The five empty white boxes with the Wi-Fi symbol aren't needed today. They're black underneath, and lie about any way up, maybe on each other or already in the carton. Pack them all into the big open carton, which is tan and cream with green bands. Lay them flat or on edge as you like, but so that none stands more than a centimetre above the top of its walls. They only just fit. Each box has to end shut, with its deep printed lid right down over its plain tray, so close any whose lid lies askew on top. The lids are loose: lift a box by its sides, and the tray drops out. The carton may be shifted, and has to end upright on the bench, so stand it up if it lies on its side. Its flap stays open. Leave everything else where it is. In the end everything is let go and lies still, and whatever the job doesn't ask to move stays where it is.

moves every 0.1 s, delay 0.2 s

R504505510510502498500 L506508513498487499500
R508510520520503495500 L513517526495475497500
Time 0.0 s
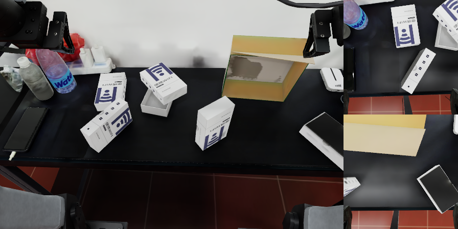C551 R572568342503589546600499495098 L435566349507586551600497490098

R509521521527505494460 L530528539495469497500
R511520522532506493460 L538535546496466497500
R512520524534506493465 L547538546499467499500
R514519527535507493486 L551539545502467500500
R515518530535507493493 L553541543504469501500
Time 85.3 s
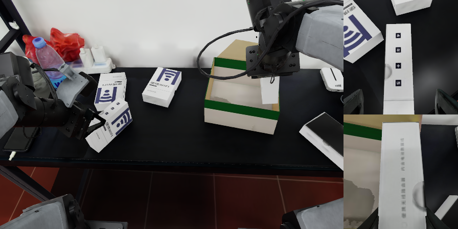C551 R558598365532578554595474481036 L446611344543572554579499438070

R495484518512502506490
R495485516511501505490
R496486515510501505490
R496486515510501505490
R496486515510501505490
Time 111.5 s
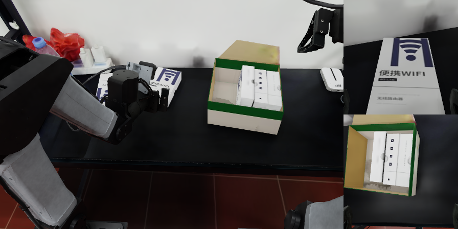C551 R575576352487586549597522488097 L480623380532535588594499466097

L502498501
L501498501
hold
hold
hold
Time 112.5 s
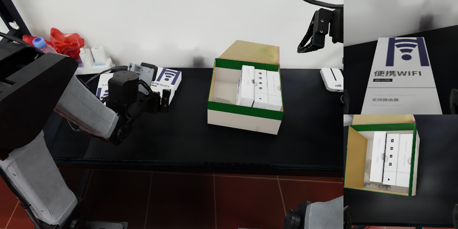C551 R575576352487586549597522488097 L481623380534534587593499464097

L504507514504499499500
L503503510503500499500
L502495507503500499500
L501494506503499499500
L502495505502500499460
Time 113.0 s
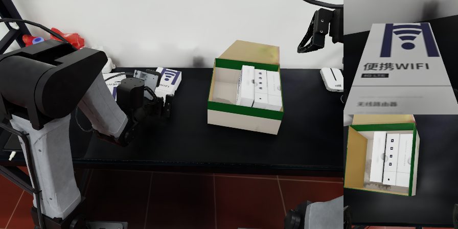C551 R575576352487586549597522488097 L482633384534535587593500464097

L501496504502500499460
L501496504501499500460
L501496504501499500460
L501496504501499500460
L501497504
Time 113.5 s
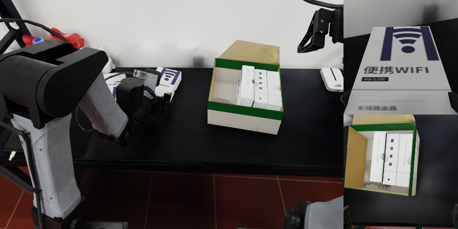C551 R575576352487586549597522488097 L483632385534534588593500464086

L502496504
L499502497490500503490
L497508489479500507490
L495504485474499509490
L493502480471499510490
L492501478470499510490
L491499477470499510490
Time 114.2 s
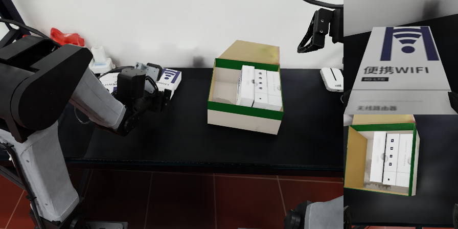C551 R575576352487586549597522488097 L483629385533544584593500464086

L490497474469499510490
L489496472469499510490
L488496469467498510490
L487496466466498511490
R485492501494504501500 L486496463464498512490
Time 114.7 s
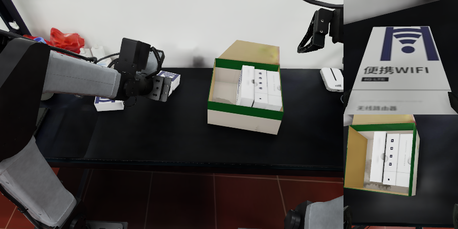C551 R575576352487586549597522488097 L482623383527568568593500463086

R471484502488507502500 L486497462463498512490
R450478514487508501483 L486495463463498513490
R441480522488510500483 L485493461462498513490
R433494526489510499490 L485488461463497513490
R432503530490511499500 L485484461464496512490
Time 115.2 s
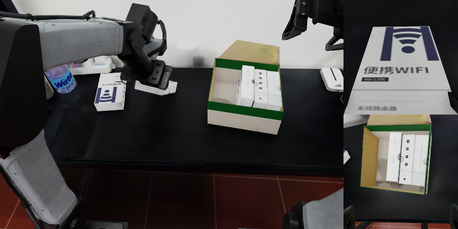C551 R562569356486588544597522488086 L481616379518589542593498464086

R433513531492511498500 L487482465471491507490
R433518534495510497500 L490480468477487503490
R434528531497509496500 L494477469486476491490
R436532530499508496500 L499473473494467481490
R453532521500506496500 L503476478499463471490
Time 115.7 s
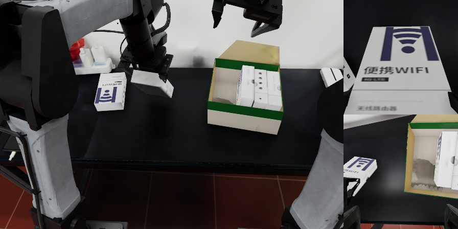C551 R528571368486592536597520486081 L480609376511598517596495471086

R469527516500504497500 L506472485505463464490
R489515512502504498500 L510474494512466461490
R500509510502504498500 L512478500517469461490
R503507509501504498500 L513481502520472464490
R504505508501503498500 L514478506523474467490
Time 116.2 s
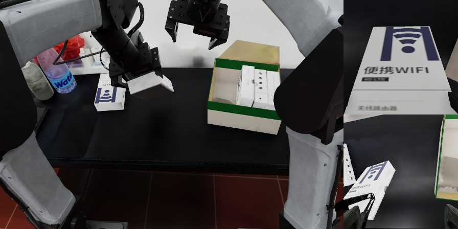C551 R510581372489593534597517485081 L477607367533590527592463512086

R505504508501503498500 L513474510526476470490
R505504508501502498500 L513472512528477473490
R505504507501502498500 L515469511530477475490
R504504507501502497500 L517467511531477478490
R504504506500502497500 L524460509531477476490
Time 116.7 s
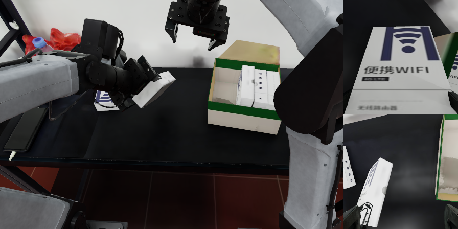C551 R510581372489593534597518484081 L479609363546567558568432525086

R505504506500502497500 L527454509531476473490
R505504506500502498500 L536447506525480465490
R505504506500502498500 L540443504519484457490
R505504506500502498500 L535453504511489464490
R504504506 L528469501505494474490
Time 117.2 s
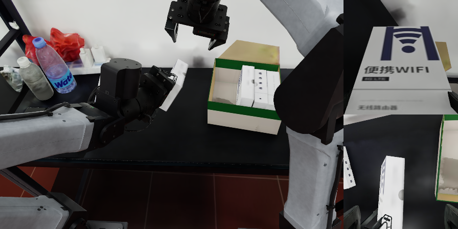C551 R510581372489593534597517484081 L493606360547537580545412515086

R504504506 L514478501503495484490
R503504506 L505482502503496490490
R503504505 L501483503503496493490
R503504505 L501485502503497495490
R503504505 L501487502503498496490
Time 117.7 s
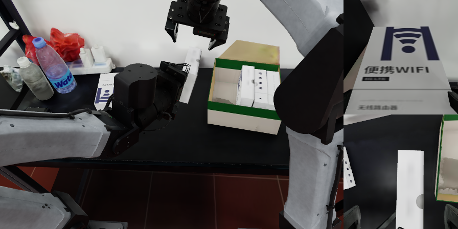C551 R510581372489593534597517483081 L501600360549523584523404513085

R503504505 L501487501503498496490
R503504505 L501487501503498496490
R503504505 L501488501503498496490
R502503505 L501488501503498497490
R502502504 L501489501502498497490
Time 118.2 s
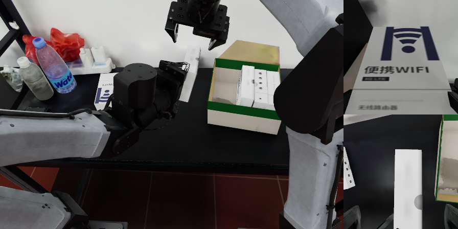C551 R510582373490593534597517483081 L501600360549522584522403513085

R501499503 L501489501502498497490
R502497502 L501489500502498497490
R501497501 L501489500502498497490
R501498501 L501489500502499497490
R502498501 L502490500502499497490
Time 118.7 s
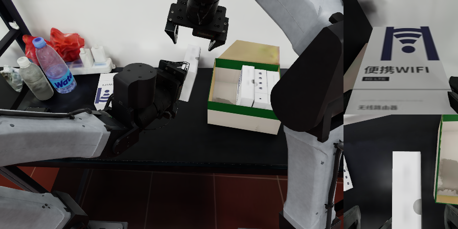C551 R510583373491594534597515483081 L501600360549522585521403513085

R501498501 L502490500502499497490
R501498501 L502489500502499497490
R501498501 L502489500502499497490
R501498501 L502489500502499497490
R502499501 L502490500502499497490
R502499501 L502489500502499497490
L502490500503499498490
R501499501 L501490500503499498490
R501499501 L501490500503499498490
R501499501 L501490501502499498490
L501490501502499498490
R498503502503501503500 L500495500501499499490
R495507503505501506500 L500500500500500500490
R494517500503501506500
R493515497504501507500
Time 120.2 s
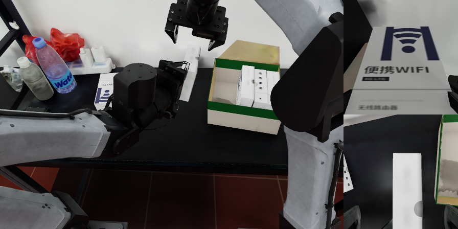C551 R510585374491594534597516482081 L501599360549522585520403513085

R493506496504500506500
R494501494504500505500
R494493495504499504500
R496491494503499503500
R497489495502499503460
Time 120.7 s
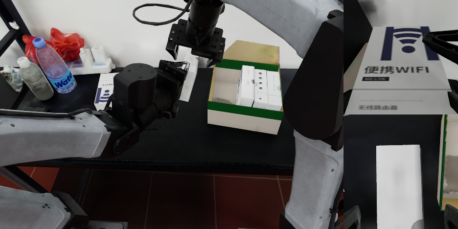C551 R510595373491594533597516480081 L501600360549522585521403513085

R498489494502499503460
R498489494502499503460
R497489494502499503460
R498489493502499502465
R498489493502499502465
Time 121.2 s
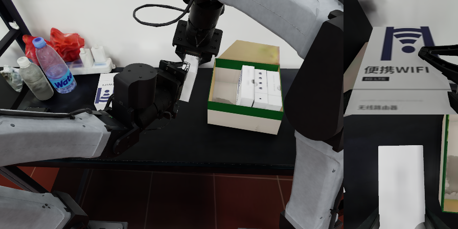C551 R510595373490594533596517480036 L502600360549522584521403513085

R499489494502499502465
R498489494502499502490 L499499500500500500514
R498489494502499502490 L499499500500500500514
R498489494502499502490 L499499500500500500512
R498489494502499502490
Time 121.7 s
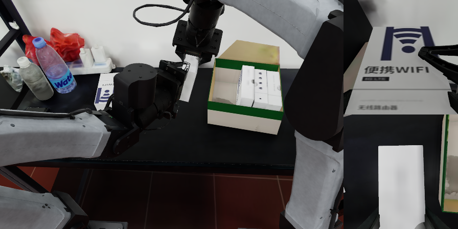C551 R510595373490594533596517480036 L502600360549522584521403513092

R498489494502499502490
R499489494502499502490
R499491494 L490500486499499502500
R498496496 L479501472497498504500
R498500497 L469505465499497510500
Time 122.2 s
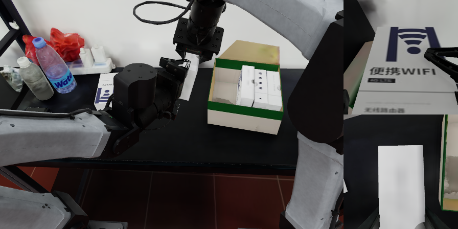C551 R510593373490593535596518480036 L502599360549521584520403512098

R497503497 L467511465500497517500
R497503497 L465519483505497530500
R497503497 L462525498509496541500
R497502498 L455528515513495549500
R498502498 L447529525515494553500
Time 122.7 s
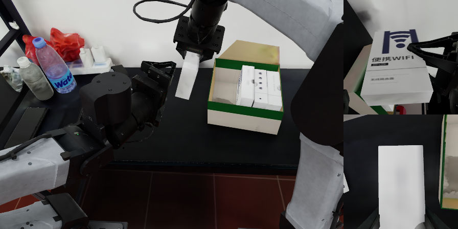C551 R510592372489593535596519480036 L491592350546517587529404503098

R515497504501499491490 L441528534514495554500
R533493510502500482490 L442528538513496554500
R549489520506501476490 L443530541511498554500
R557488529509501474490 L444533541510498554500
R561506530508503474490 L446538537506499553500
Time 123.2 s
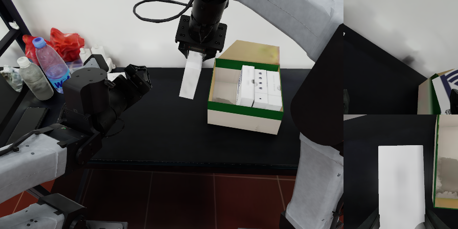C551 R512591372493593536597515481036 L470598361523523595574432498098

R558517528506503474490 L449541532503499551500
R541526518502502480490 L464540519499500538500
R527525510500501485490 L476537508496501526500
R514515507501500491490 L489520502498501515500
R509507507502500494490 L492508501500500508500
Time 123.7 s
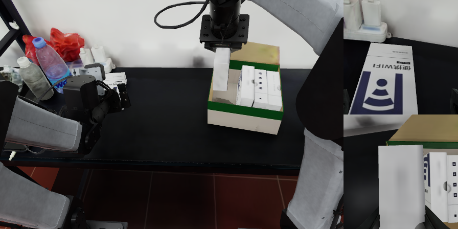C551 R531592379520588542597489478036 L447620374501534594599490503098

R507501507502500496490 L495502500501500505500
R506499507502500497490 L495504499500499503500
R506500505501500497490 L496507498
R506500505501500497490 L496508497498499502500
R506500505501500497490 L496509497497499501500
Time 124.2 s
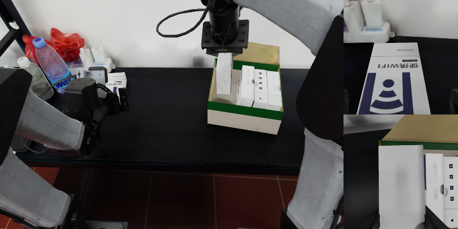C551 R533595380523588542597485478036 L446621375499533595600498501098

R506500505501500497490 L496509497497499501500
R506500505502501497490 L496509497497499501500
R506500505502501497490 L496510496497499501500
R506500505 L496509497497499501500
R506500504 L496509497497499501500
R506501504 L497509497497499501500
R506501504 L497509497497499501500
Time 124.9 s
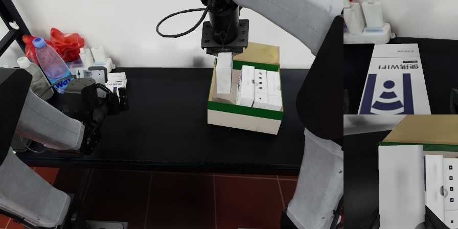C551 R533595380523587543597485479036 L445621375499532595600498501098

R506501504 L497509496497499501500
R506501503 L497509497497499501500
R506501503 L497509497497499501500
R505501503 L497509497497499501500
R505500503 L497509497497499501500
R504500503 L497510496497499501500
R504500503 L497509497497499501500
R504500503 L497508497497499501500
R504500503 L497506498
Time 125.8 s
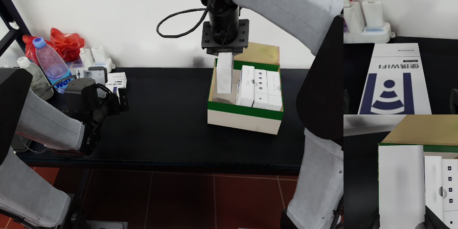C551 R533595380524587543596484478036 L445621375499533595600499501098

R504501503 L497506498
R504501502 L497506498
R503501502 L497506498
R503501502 L498506498
R502501501 L499506498
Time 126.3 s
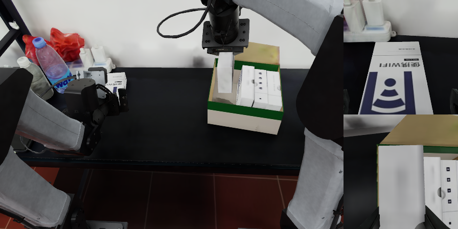C551 R534595380525586544596484478036 L445621375499533594600499502098

R502501501 L500505498
R502501501 L500503498
R502501501 L500503498
R502501501 L500503498
R502501501 L500502498
R502501501 L500502499
R504510508502500501490 L500503508503500500500
R505519515504500502490 L501504517507499499500
R506534514504500501490 L501513521507499499500
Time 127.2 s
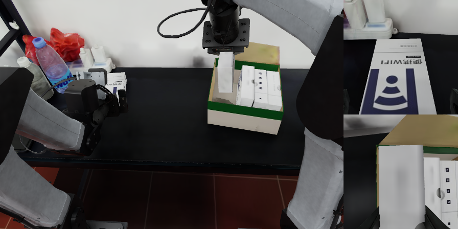C551 R534595381525586544596483478036 L445623375498534594600499502098

R504540513504500501490 L501512523508499499500
R501545509503499500490 L501502520508500499500
R500546507502499500490 L501496515507500499500
R502539505501499500490 L501489511507500499500
R505533503500499500490 L502490509506500499500
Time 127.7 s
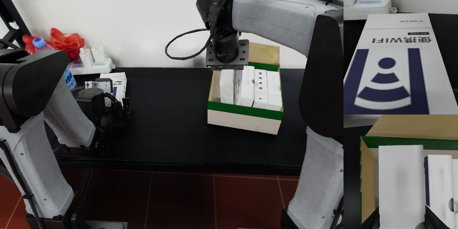C551 R538611382527586543596482477036 L444635378497538592600500503098

R509520502500499499490 L502492507504500499460
R511512499 L502492506504500499460
R509506499500500499490 L502492506504500499460
R508503497499500499490 L502492506504501499460
R507501497 L502499500494501499460
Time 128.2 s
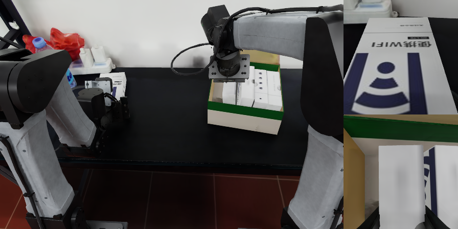C551 R541620382527586543596481478036 L444635379497536593600500503085

R506501496 L503506494483501498490
R505500496499500499514 L504502490478501497490
R504501496499500499508 L505501487475502496490
R499488488495500500507 L504500485474501495490
R493476480491500501500 L504499485474501495490
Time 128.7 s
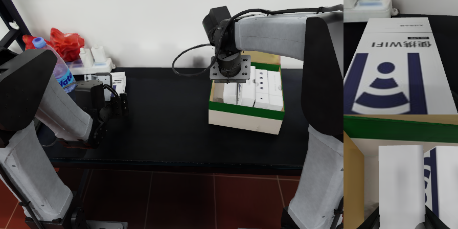C551 R542621382527586543596481478041 L444632379497545589600500504085

R481457475488500508537 L504497483473501496490
R471444472487500514537 L504496480472501496490
R452440468486499522520 L504493479470501496490
R439443463484499526500 L504491477470500495490
R428458462482499527500 L504493475467500495490
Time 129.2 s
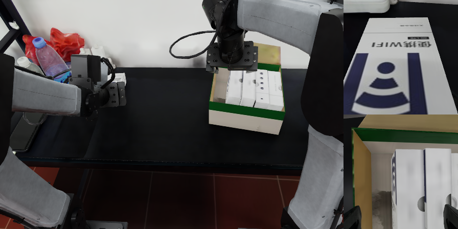C551 R538607380523590538596485478080 L444626379498565576600499503085

R423475464480499527500 L504496474465500495490
R425504467477499524500 L504495474464500496490
R429520468476499522500 L504493473463499496490
R447525473480499516500 L504490470462499496490
R462522478485499511500 L503487469461499495490
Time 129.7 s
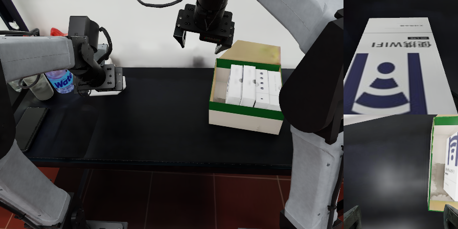C551 R512588374492594532597514482080 L444619378499586551600498504085

R478515485490500507500 L504484474465497495490
R486513490492500504500 L505482479469495494490
R489512492493500503500 L513478485482488491490
R490510493494500502500 L519474490494482489490
R490510493494499502500 L532473488504475480490
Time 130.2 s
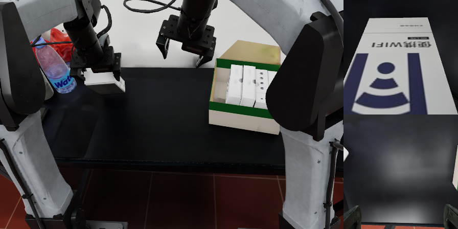C551 R503592370483596522596522480080 L445612379502598519600497507085

R491510493494499502500 L544470490511470472490
R491510493494499502500 L551469489519471466490
R491510494494499502500 L553470493525472464490
R491510494494499502500 L549476495529475465490
R491510494495499502500 L546478499531476468490
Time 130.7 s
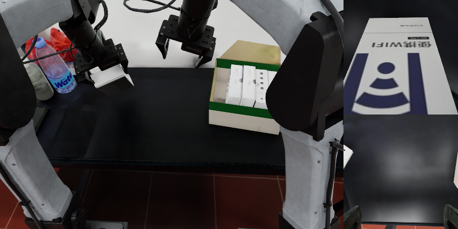C551 R503592370482596521595522480080 L452608374514596525592478533085

R491510494495499501500 L544478500532478471490
R492510494495499501500 L543474502534478474490
R492510494495499501500 L545470499535479474490
R492510494494499501500 L545468496535479474490
R492510494494499501500 L548466489530482467490
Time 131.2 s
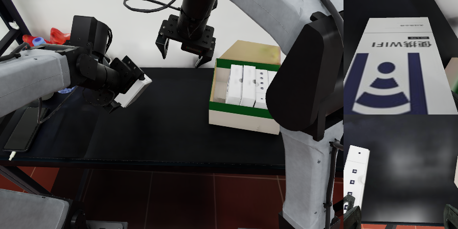C551 R503592370482596521595523480080 L467610364530577556568441543085

R492510494495499501500 L550464484525485461490
R492510494495499501500 L538470486516491467490
R492510494494499501500 L528477488509496474490
R492510494495499501500 L514477498506497483490
R492510494495499501500 L508480501506497488490
